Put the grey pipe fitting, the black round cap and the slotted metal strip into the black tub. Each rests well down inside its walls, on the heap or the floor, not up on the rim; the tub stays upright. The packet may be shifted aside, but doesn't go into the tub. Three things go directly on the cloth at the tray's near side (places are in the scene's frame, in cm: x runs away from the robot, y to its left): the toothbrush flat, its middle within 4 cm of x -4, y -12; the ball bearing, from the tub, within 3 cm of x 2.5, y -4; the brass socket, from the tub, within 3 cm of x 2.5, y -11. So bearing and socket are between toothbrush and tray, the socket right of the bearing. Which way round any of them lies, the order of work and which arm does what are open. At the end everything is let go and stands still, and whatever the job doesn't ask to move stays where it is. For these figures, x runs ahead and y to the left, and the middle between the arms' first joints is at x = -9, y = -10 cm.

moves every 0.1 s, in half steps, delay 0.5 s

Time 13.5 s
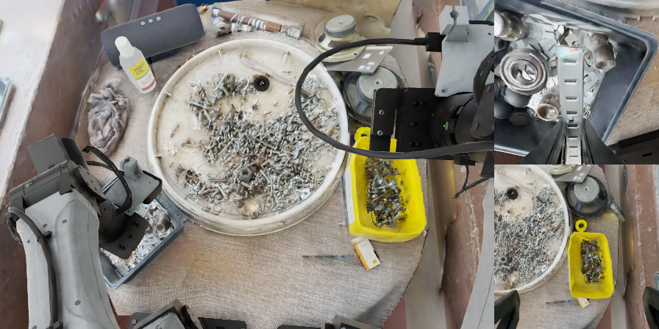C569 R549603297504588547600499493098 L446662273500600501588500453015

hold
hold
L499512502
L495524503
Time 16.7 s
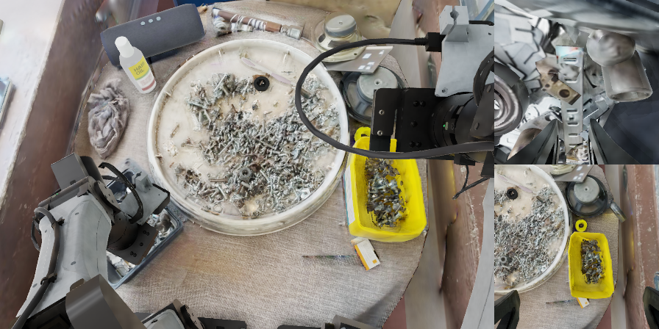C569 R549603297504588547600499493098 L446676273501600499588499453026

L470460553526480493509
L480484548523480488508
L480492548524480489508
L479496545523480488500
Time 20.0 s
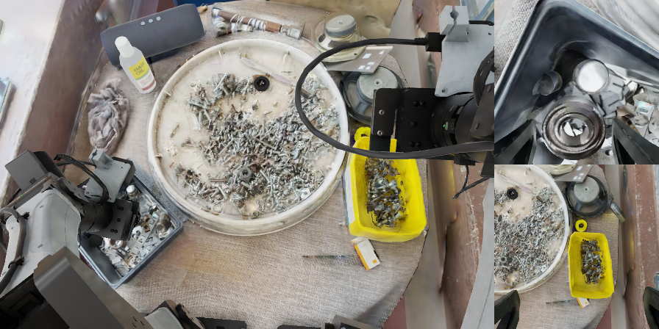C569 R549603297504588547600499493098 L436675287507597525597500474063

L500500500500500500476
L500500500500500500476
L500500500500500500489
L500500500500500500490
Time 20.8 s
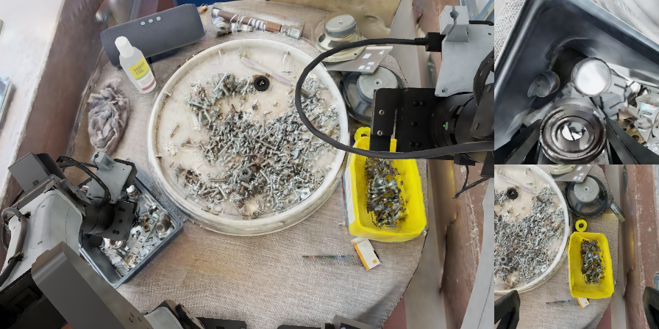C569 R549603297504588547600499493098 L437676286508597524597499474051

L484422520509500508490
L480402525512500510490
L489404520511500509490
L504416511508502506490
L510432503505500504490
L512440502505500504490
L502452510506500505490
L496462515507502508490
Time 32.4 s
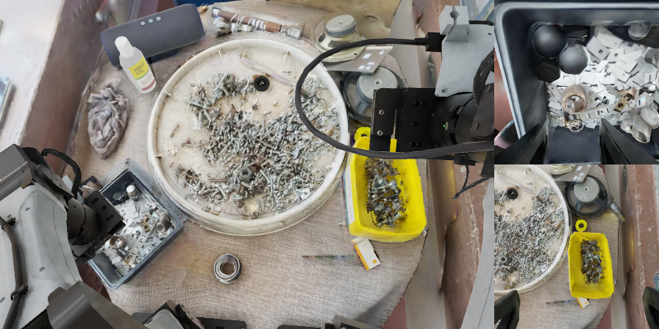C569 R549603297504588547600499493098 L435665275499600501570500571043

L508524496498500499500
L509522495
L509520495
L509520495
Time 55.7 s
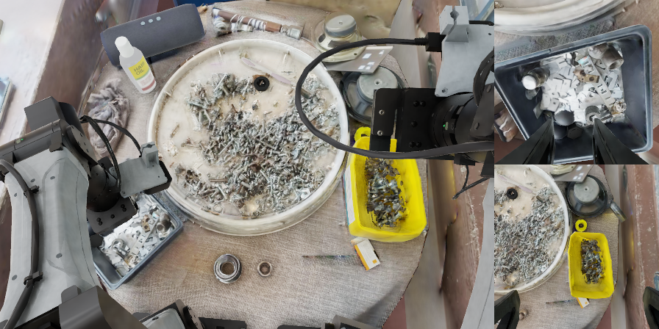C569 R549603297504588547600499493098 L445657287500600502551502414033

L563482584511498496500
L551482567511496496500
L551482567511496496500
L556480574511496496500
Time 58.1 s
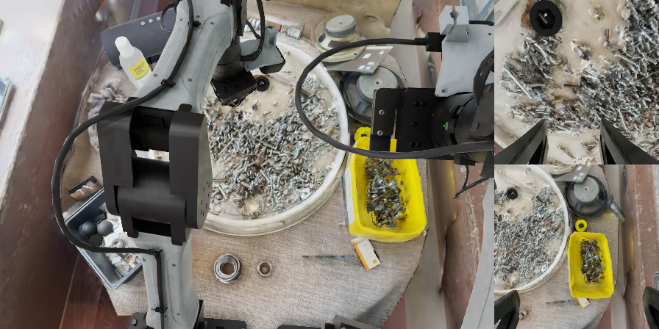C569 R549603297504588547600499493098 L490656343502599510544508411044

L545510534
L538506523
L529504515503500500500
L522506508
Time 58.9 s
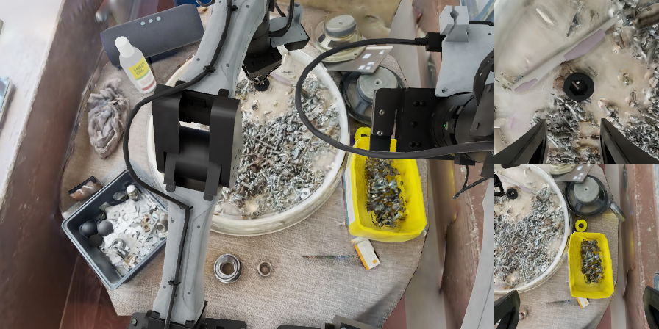C569 R549603297504588547600499493098 L500661356503599510543508410044

L517508504500500500500
L517500501
L517498501
L517496501
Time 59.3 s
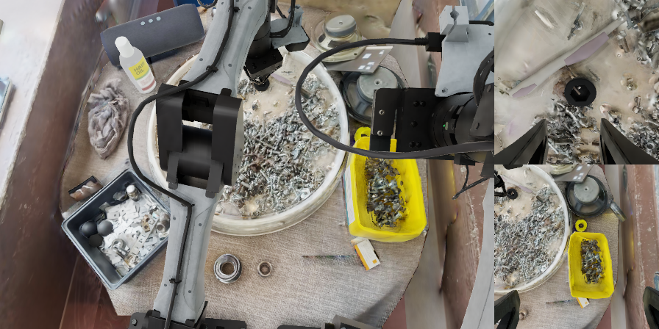C569 R549603297504588547600499493098 L500664356503600509543507410044

L517492501
L517492501
L516492503
L510496500
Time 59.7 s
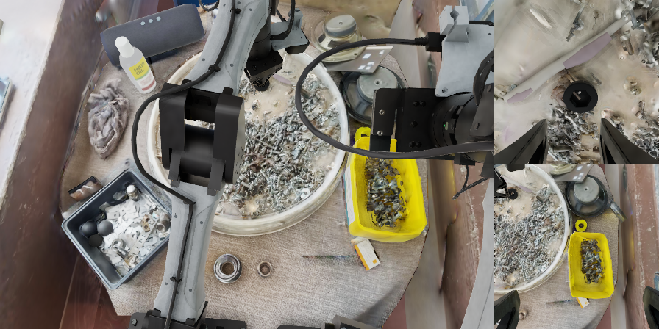C569 R549603297504588547600499493098 L500666357502600508543506410044

hold
hold
hold
hold
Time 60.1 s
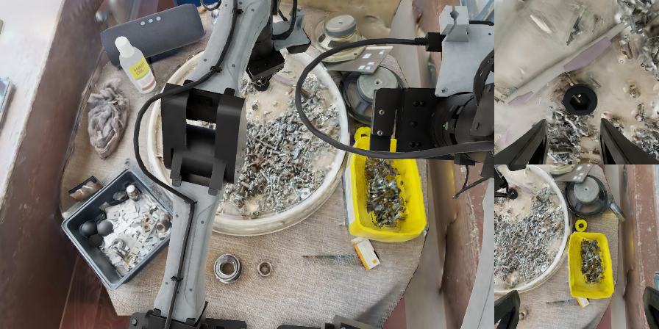C569 R549603297504588547600499493098 L502664357503600509543507410044

hold
hold
hold
hold
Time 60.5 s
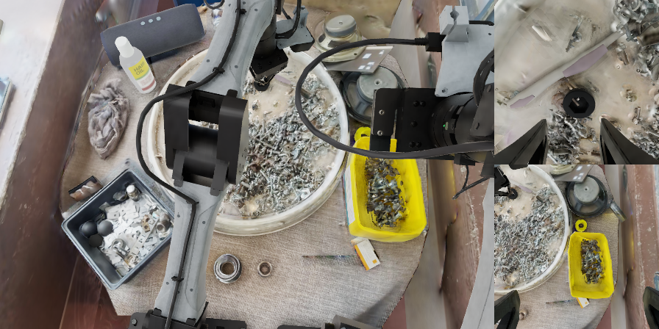C569 R549603297504588547600499493098 L503664357503600509543507410046

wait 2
L500514497496500502508
L501524496493500502508
L503532500
L505524509
L507508511
L505504509503500500500
L505508509
L507512508501500498500
L507508508
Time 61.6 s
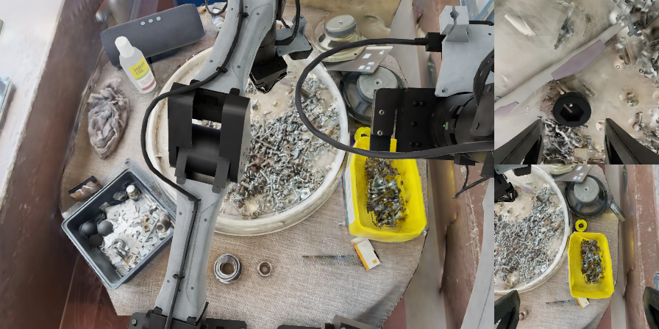C569 R549603297504588547600499493098 L502670355501600504543503410051

L505508507501500498500
L506510505
L506510505500500500500
L505506504
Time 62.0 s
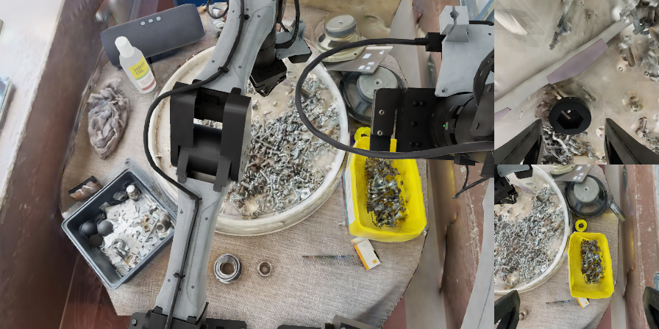C569 R549603297504588547600499493098 L502672355501600502543502410051

L505504504
L505504507
L506504505
L506504505
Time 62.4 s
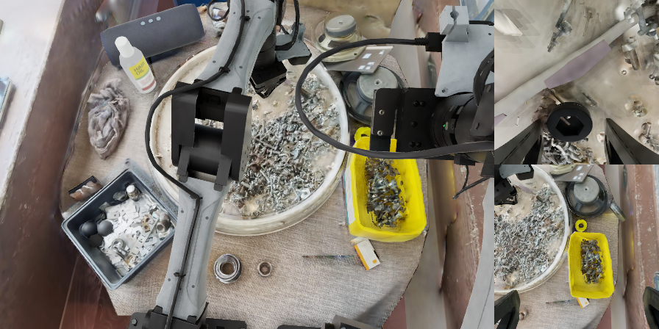C569 R549603297504588547600499493098 L502673355500600502543502410051

L505502504
L503504503
L503504503
L503504503
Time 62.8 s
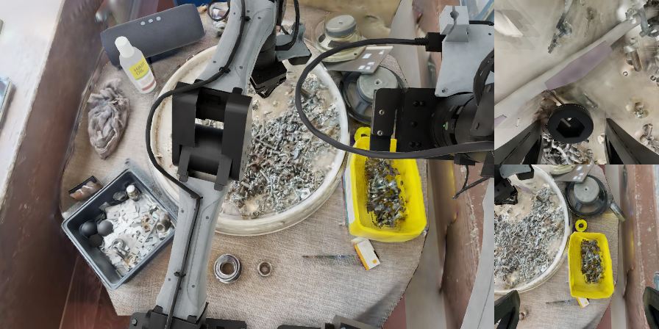C569 R549603297504588547600499493098 L502673355500600502543501410051

L503502503
hold
hold
hold
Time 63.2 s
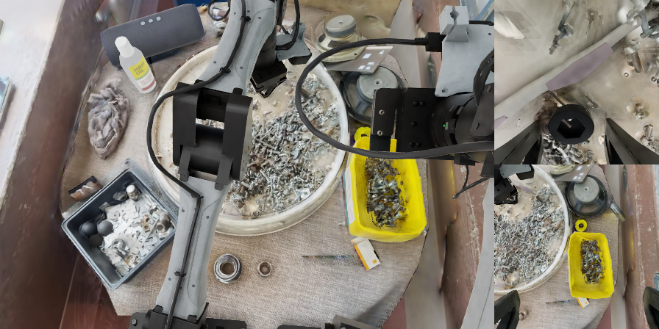C569 R549603297504588547600499493098 L502673356500600502543502410051

hold
hold
hold
L501504498498500499471
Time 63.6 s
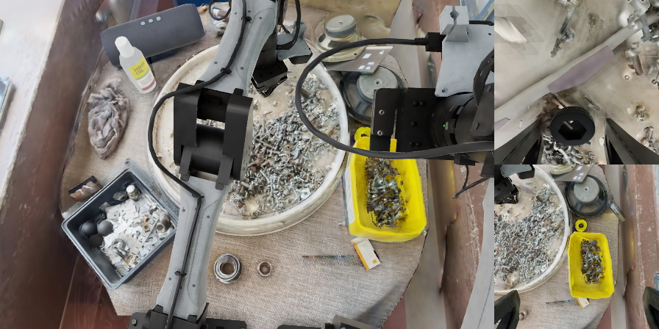C569 R549603297504588547600499493098 L503673356500600502543502410051

L500502497498500499471
L497502500500500500486
L497502500500500500490
L497502500500500500490
L497502500500500500490
L493470492503500500490
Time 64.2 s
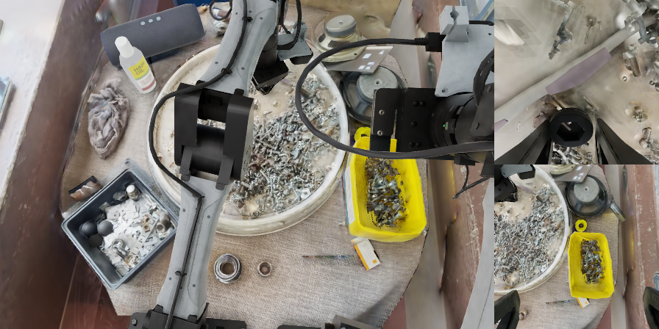C569 R549603297504588547600499493098 L503673356500600502543502410033

L493436484504500498490
L484418482507500498490
L478400485510498498490
L483388486511500496490
L483384489511500496490
L485402496513500497490
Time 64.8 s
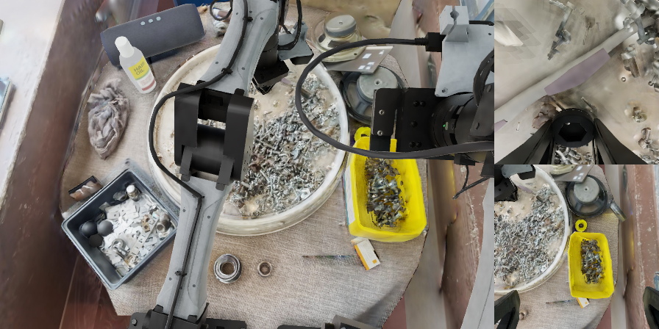C569 R549603297504588547600499493098 L503673355500600502543502410033

L488416508517500495490
L490422510517500495490
L488422508515500494490
L488424508514500496490
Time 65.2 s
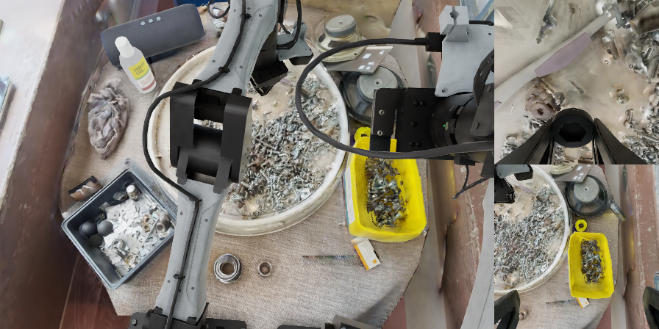C569 R549603297504588547600499493098 L502668351500600499543499410033

L490424510517500495490
L491430511517500495490
L496446505511502496490
L498474499
hold
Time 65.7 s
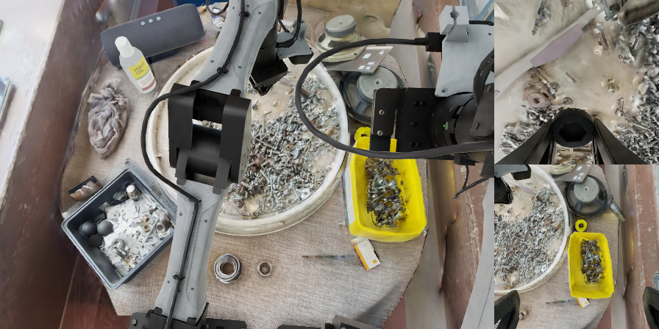C569 R549603297504588547600499493098 L502667351500600499543499410033

L500508497
L501508498
L501508498
L501508498
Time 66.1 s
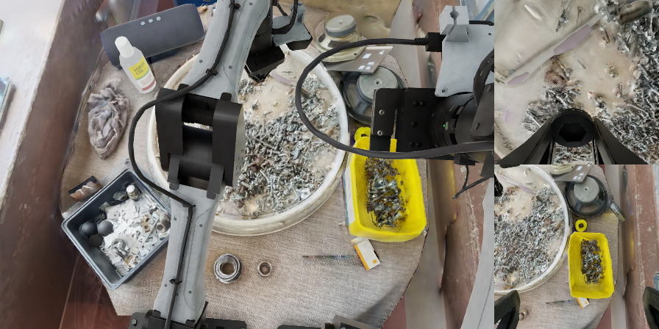C569 R549603297504588547600499493098 L500657353502600507543505410033

L500508500
L500508500
L500508500
L500508500
L500506500
L488516483496498502490
L476528466493498502490
L457522442493496502490
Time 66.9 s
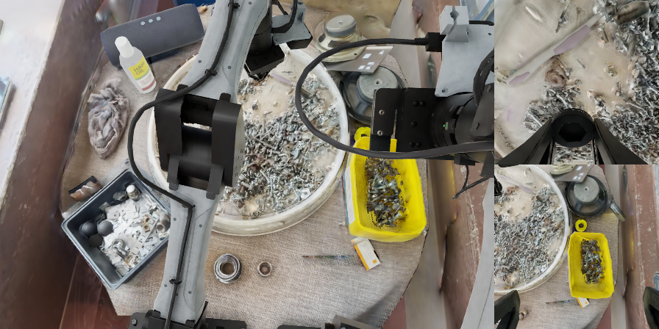C569 R549603297504588547600499493098 L500657352502600506542504409033

L447490435499496502490
L450464441
L450462441507498498490
L448476437504498498490
L444486429
L460488450503498500490
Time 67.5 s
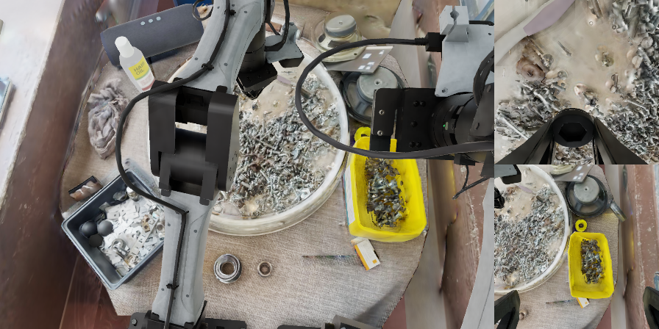C569 R549603297504588547600499493098 L494664343500600499545499411033

L463488450
L460488445503500500490
L447490429500498500490
L461488453
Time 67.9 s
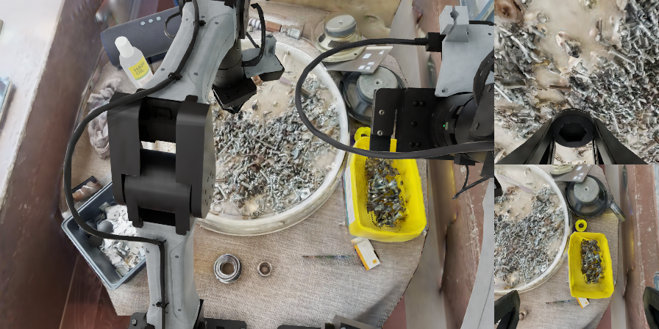C569 R549603297504588547600499493098 L485661335501600499547499412033

L462490451
L461494443503500500490
L448494427
L464490453
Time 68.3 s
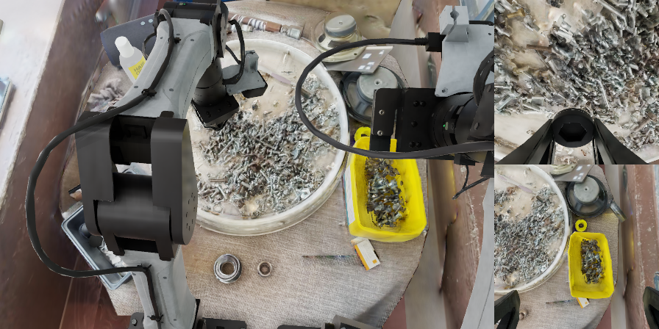C569 R549603297504588547600499493098 L477660325501600498549498413033

L465492451503500500490
L461498443
L447500429500498500490
L465496451
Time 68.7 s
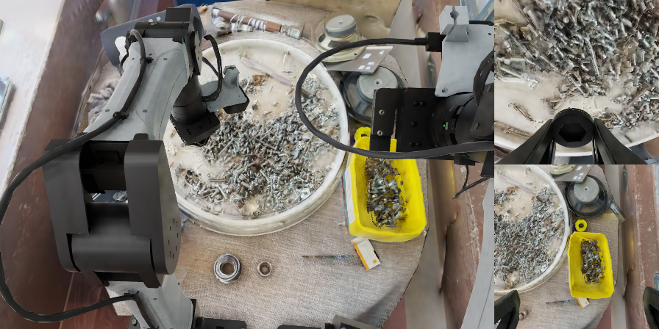C569 R549603297504588547600499493098 L469660316501600498551497414033

L466498452
L461500443502502501490
L450500429
L448500427502500501490
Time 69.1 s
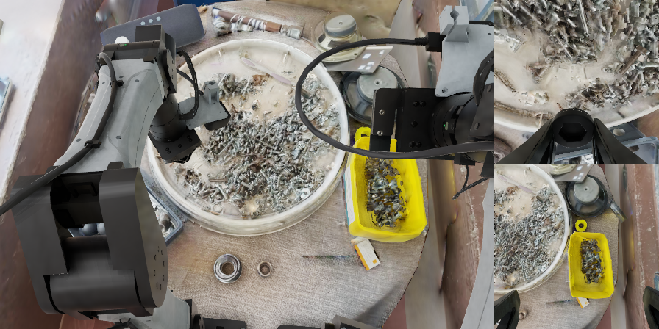C569 R549603297504588547600499493098 L462659308502600497554497416033

L451502424500502500490
L450506421497502500490
L470506442
L470518448
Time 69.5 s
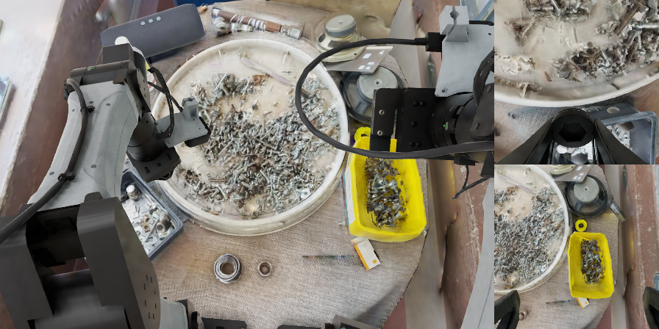C569 R549603297504588547600499493098 L454658300503600498556497417033

L465532444499504502490
L458540438
L472550452499504502490
L489554466497506500490
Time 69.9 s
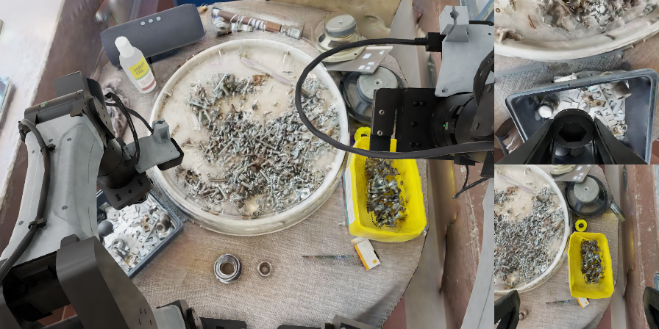C569 R549603297504588547600499493098 L446658290503600498558496418033

L500554472494506501490
L503550474493504499490
L504542475493502499490
L502536481
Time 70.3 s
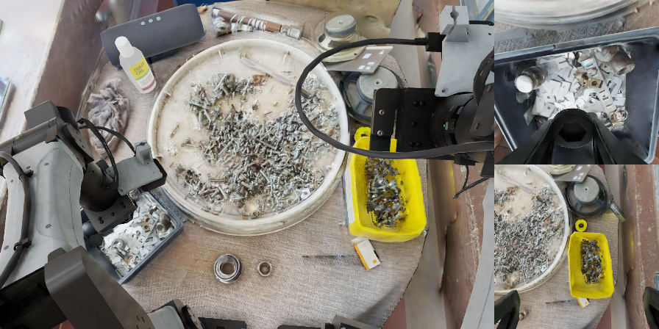C569 R549603297504588547600499493098 L440664283504600498559496419033

L500532487496502502490
L500532487497502503490
L501532486
L503526484
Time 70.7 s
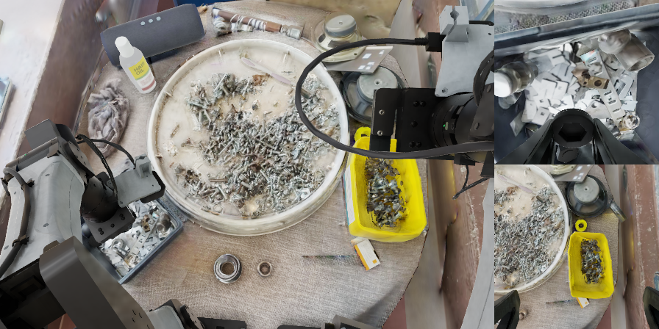C569 R549603297504588547600499493098 L439670282504600498558496419033

L502522488496500502490
L499522492500500503490
L499522492
L504520485
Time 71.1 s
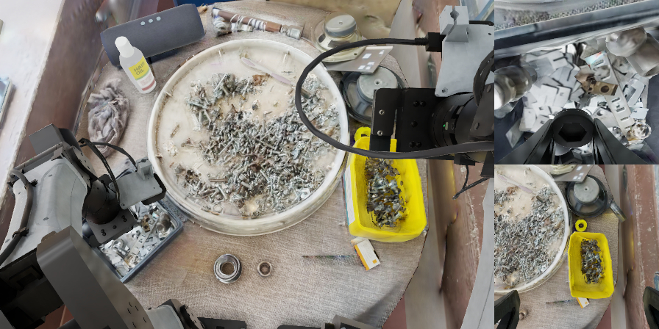C569 R549603297504588547600499493098 L439673283503600499558498418033

L505516484
L505514484
L505514484
L505514484
